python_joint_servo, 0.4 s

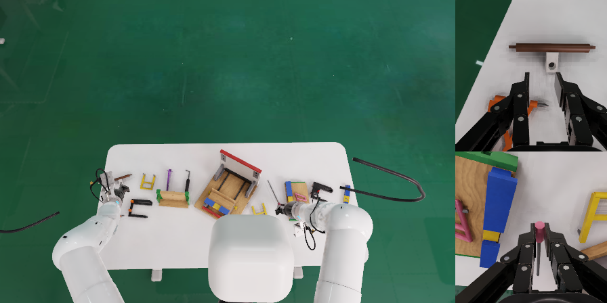R joints -58 75 7 70 71 -9 162, 530 -231 47, 37 15 -92, -38 93 0, 10. L joints 80 -50 -44 -51 151 17 158, 593 514 40, 59 26 -76, 39 -92 -2, 29. Camera 75 8 1393, 47 1 -88, 4 -100 1
right.servo_j([-1.012, 1.302, 0.114, 1.230, 1.233, -0.151, 2.828])
right.gripper.move(0.010)
left.servo_j([1.390, -0.880, -0.769, -0.891, 2.633, 0.304, 2.758])
left.gripper.move(0.029)

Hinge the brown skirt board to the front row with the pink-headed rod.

right.gripper.move(0.000)
left.servo_j([1.433, -1.061, -0.468, -0.605, 2.360, 0.116, 2.706])
